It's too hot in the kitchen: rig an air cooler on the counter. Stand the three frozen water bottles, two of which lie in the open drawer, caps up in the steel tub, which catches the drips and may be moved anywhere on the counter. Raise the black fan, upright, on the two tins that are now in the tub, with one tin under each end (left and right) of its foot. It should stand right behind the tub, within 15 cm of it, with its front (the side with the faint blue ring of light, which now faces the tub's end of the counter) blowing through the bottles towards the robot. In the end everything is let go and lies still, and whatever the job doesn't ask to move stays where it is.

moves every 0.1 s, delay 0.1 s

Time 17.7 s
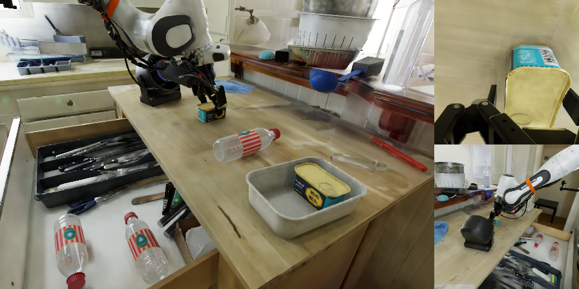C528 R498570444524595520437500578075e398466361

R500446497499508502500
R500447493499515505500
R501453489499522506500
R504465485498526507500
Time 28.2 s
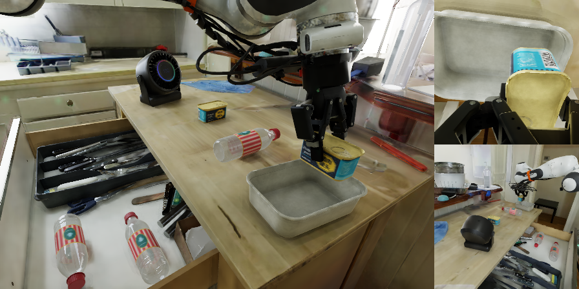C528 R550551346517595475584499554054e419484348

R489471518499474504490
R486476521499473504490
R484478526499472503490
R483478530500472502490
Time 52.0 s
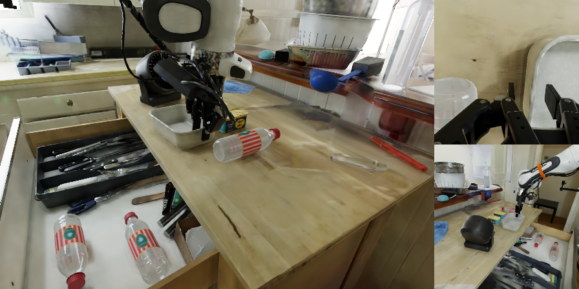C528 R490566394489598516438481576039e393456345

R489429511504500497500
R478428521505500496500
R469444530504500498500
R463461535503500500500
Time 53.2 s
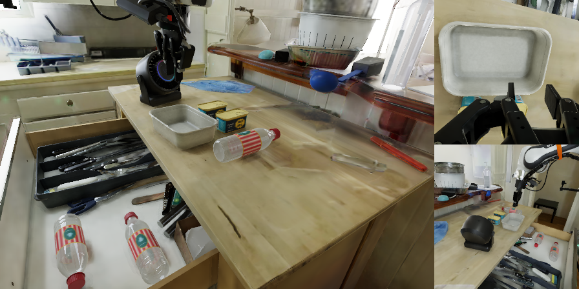C528 R471536416494598521435480573039e374447341

R469496534503501500500
R474497529503501500500
R472498530504501500500
R472499531504501499500
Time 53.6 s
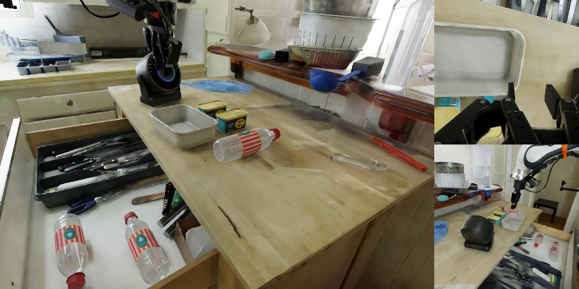C528 R462535424495597522433480572039e371446341

R468500534505501499500
R473499529505501500500
R471500530505501500500
R470500531506501500500
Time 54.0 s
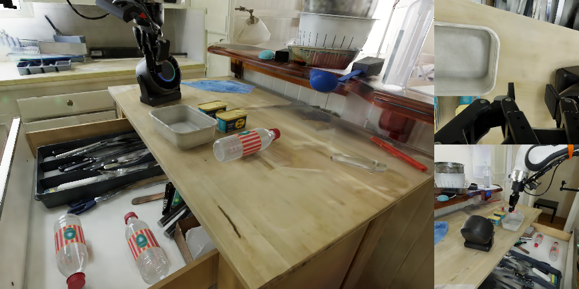C528 R454535433497597524432480570039e368445341

R467501535507501500500
R472501529506501500500
R471501529506501500500
R470501530507501500500
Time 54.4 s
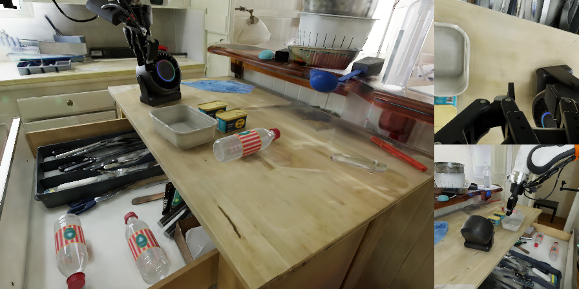C528 R445536441498596527430479569039e365445341

R467502534508501499500
R472502528506501500500
R473502527506501500500
R476501524506501500500
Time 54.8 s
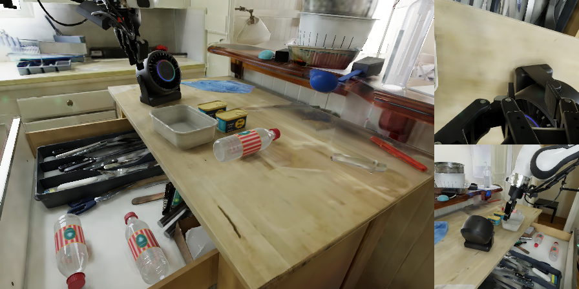C528 R437537450500595531429478567039e363444342

R478501523506501500500
R480501521506501500500
R483501518505501501500
R487500514504502501500
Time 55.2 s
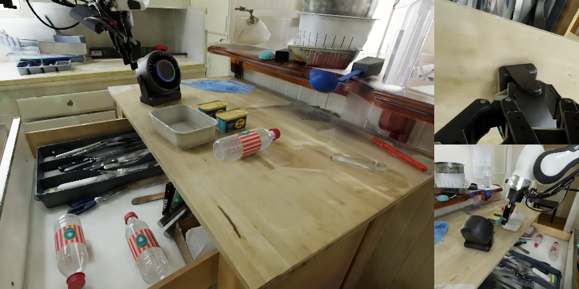C528 R431538456502594535427478565039e361444342

R490499512504502502500
R491499511504502502500
R492499511504502502500
R491499511504502502500
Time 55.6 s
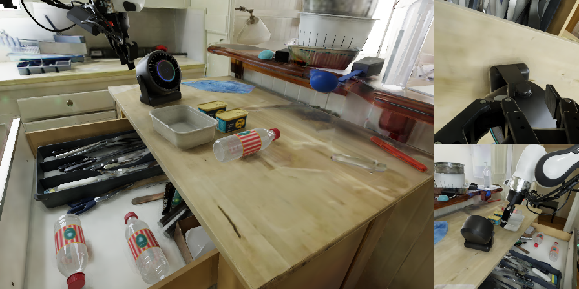C528 R428539458503593536426477564039e361444342

R491499511504502502500
R491499511503502502500
R493499509503502502500
R496498507503502502500
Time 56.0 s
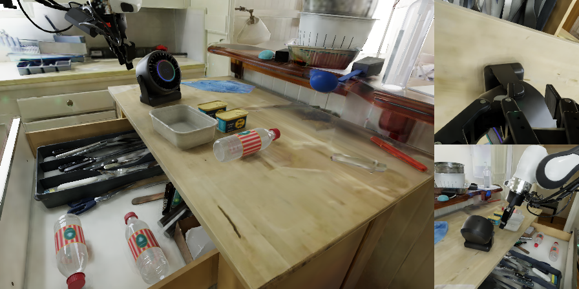C528 R426539460503593538426477563039e360444343

R498498505502502502500
R499498504502502502500
R499498504502502503500
R499498504502502503500
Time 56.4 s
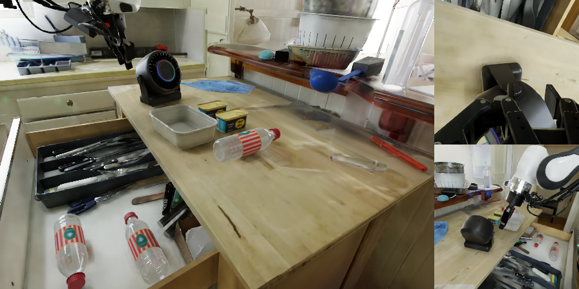C528 R425539461504592538426477563039e360444343

R499498504502502502500
R500498503
R500499502
hold
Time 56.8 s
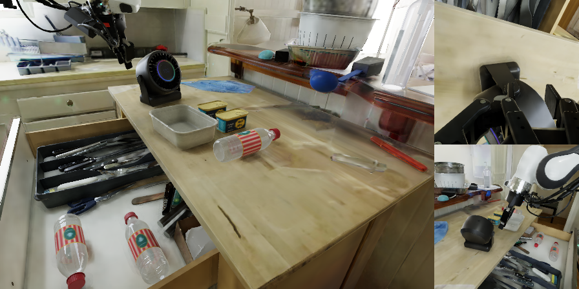C528 R425539461503592540427475564039e360444343

hold
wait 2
R502509503498499502500
R503518505495498504500
R505532508492496508500
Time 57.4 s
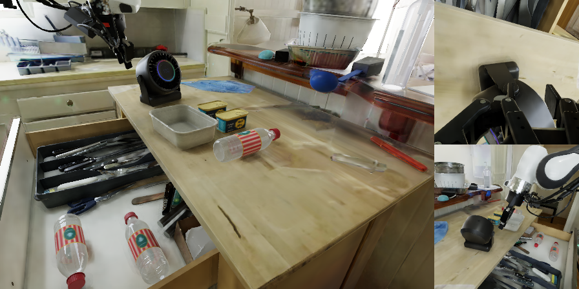C528 R425539462502592540428474564039e361445343

R507540511489495510500
R510539512489494509500
R513535514490494507500
R514529513491494505500
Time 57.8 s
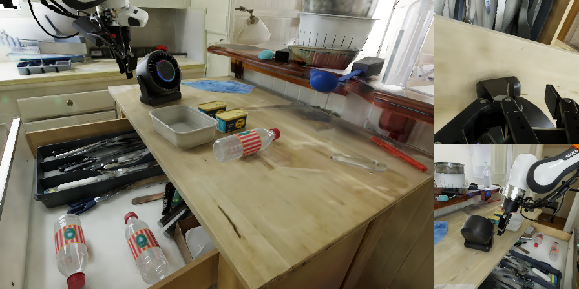C528 R424548463494594533429472564039e367447349

R514523511492494504500
R512516507494495502500
R513512506495496501500
R513509504496496501500
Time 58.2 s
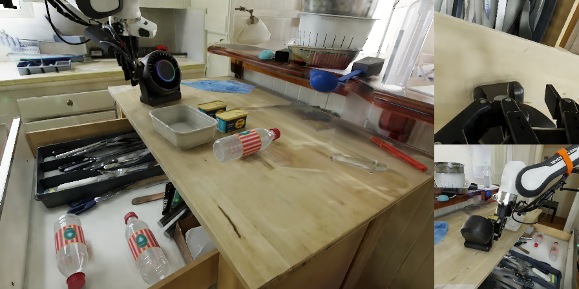C528 R426554467488595529428472564039e373450355

R512508504495496500500
R511507502496497500500
R511508502496497500500
R512508503496497500500
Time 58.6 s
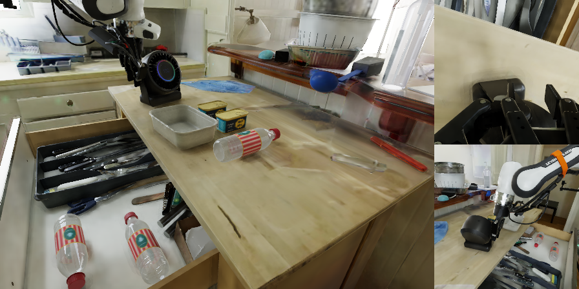C528 R427555469487595528428471563039e375452357

R513508504496497499500
R513507503496497499500
R512506501496497499500
R510505500496498499500
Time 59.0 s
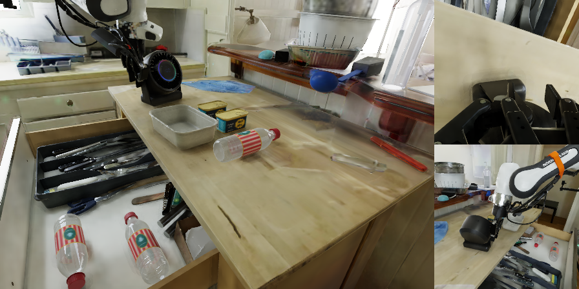C528 R428556470487595528428471563039e377453358

R509505499496498499500
R508504498497498499500
R508504498497498499500
R507504498497498499500
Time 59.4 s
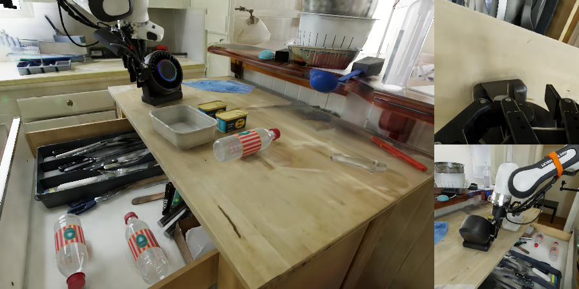C528 R429556470487595527427472563039e377454359

R504504499
R501503500
R498501501
R498500500
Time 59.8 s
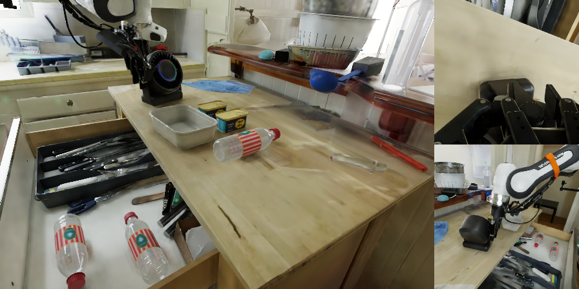C528 R431558470487596525426474562039e379455360

R498499500
hold
hold
R500499498
R500499498
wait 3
R499498499500500500461
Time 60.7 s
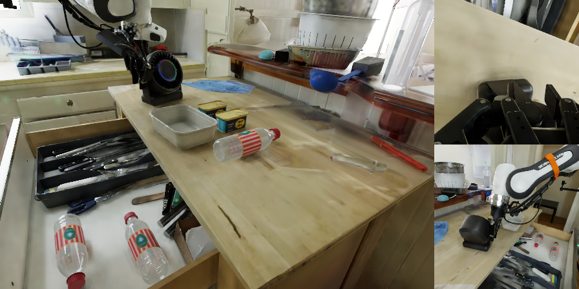C528 R431558470487596524426474562039e379455360

R499498499500500500461
R499498499500500500465
R499498499500500500475
R499499499500500500476
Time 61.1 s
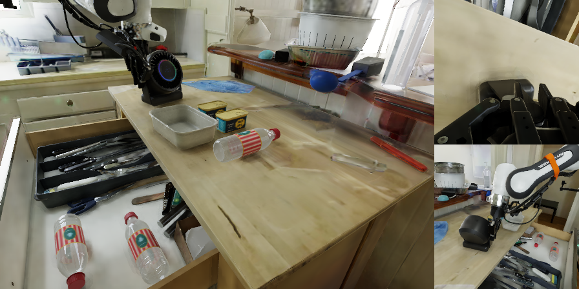C528 R431558470487596524426474562024e379455360

R499499499500500500476
R499499499500500500476
hold
R499492499
R499485499
R499480499
R501476501
R504478503
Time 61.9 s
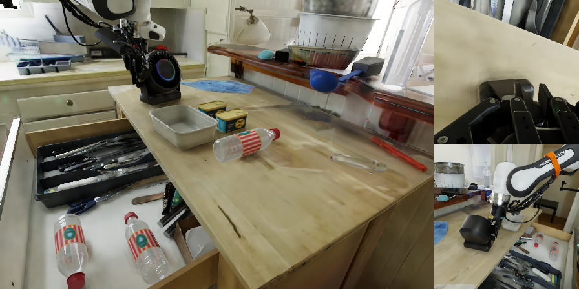C528 R429556469486596523426474562024e378454360

R505482504
R506487505
R506490506
R506491506
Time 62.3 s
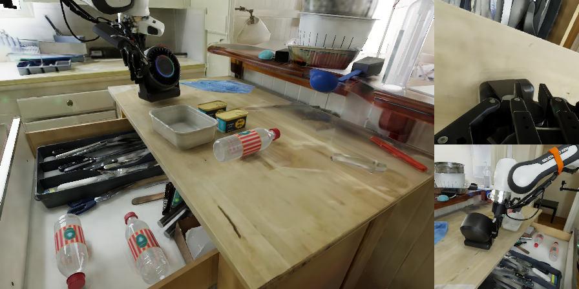C528 R429553468486596523426474562024e377453358

R506491507
R506492506
R504494505
R503497503
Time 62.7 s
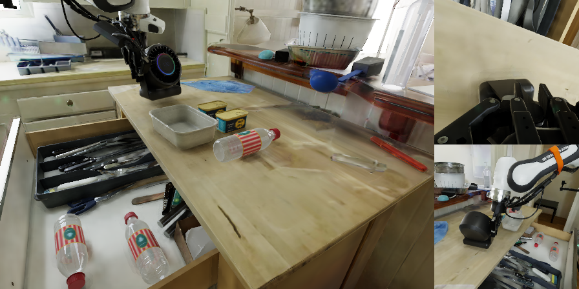C528 R430552469487596524426474562024e377453358

hold
hold
hold
hold
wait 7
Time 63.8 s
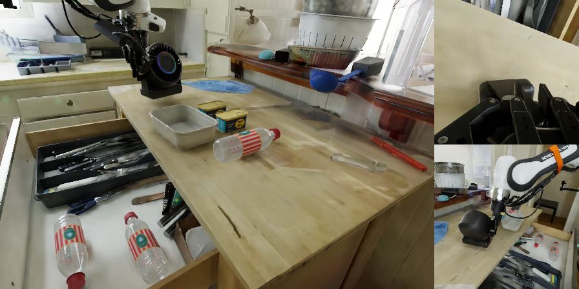C528 R431551470487596524426474562024e377453359

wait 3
R500489501500502500490
R501479501500503500490
R503471500499510501490
R505466499498517501490
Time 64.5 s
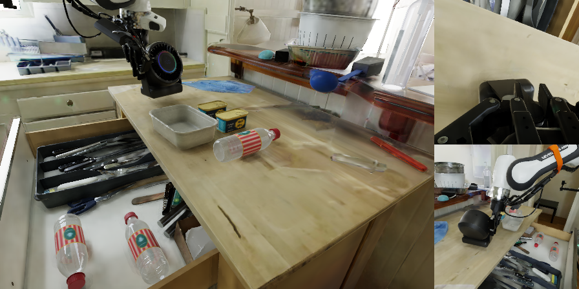C528 R431549470487596525427474563024e377453358

R509466496497523502490
R512469494497525502490
R515473493497527502490
R518476493497527502490
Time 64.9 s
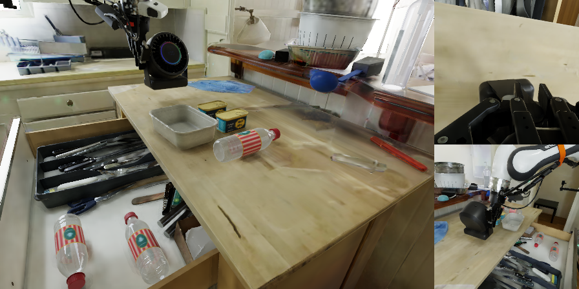C528 R434541470490596525443474578024e376452357

R523477492498527501490
R527477491498527501490
R534478489499526500490
R538479488499524499490
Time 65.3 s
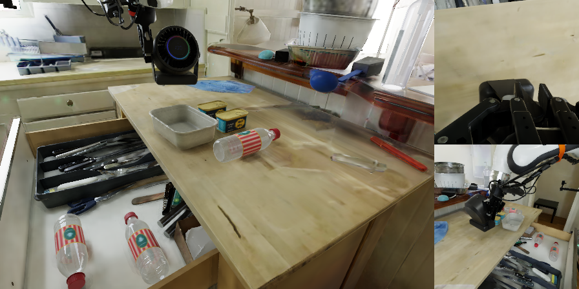C528 R442535468496597525466475591024e376452356

R535482489499520499490
R536485489499518499490
R538487490499517498490
R543489490500517498490
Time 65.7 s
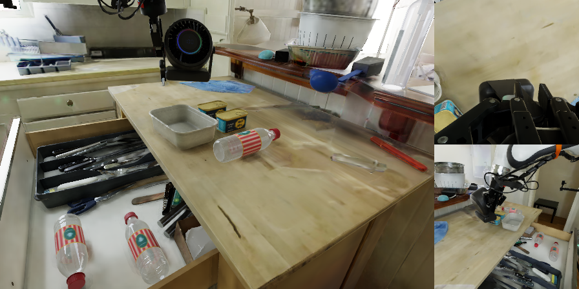C528 R454529464502597525485475596024e377452356

R533493494500513498490
R535496494500513498490
R538497493499515498490
R539497493499516497490
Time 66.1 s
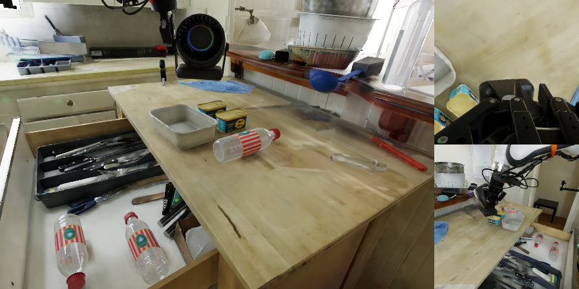C528 R464527461508597525498475597024e379453356

R544498492499520497490
R546500492500523497490
R542503494500525497490
R538506496500526498490
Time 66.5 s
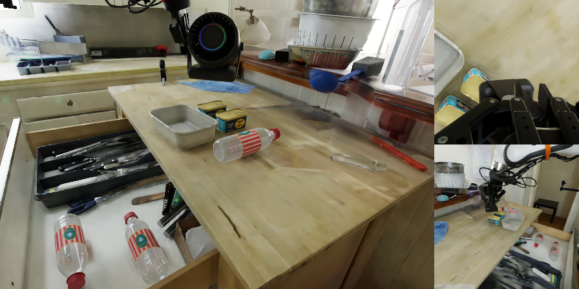C528 R476526456515597521517476596024e382455358

R532508499500526498490
R527510501501527498490
R522512503501527498490
R520513503501527498490
